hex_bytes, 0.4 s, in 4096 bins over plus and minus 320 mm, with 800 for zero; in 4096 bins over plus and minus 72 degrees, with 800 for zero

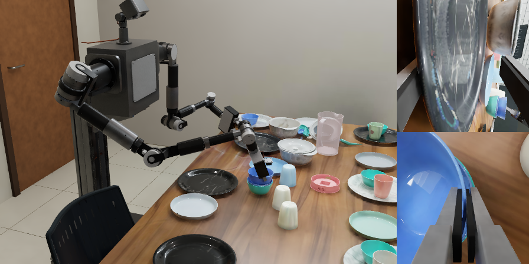R 278 812 1661, 35 89 30, 14 27 -95, 2. L 253 857 2346, 64 35 -68, 23 -94 -26, 46. Camera 907, 0 34 94, 100 0 0

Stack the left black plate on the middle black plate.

7DF81984F800800800FFF7FC7FB7FA800800800FE6
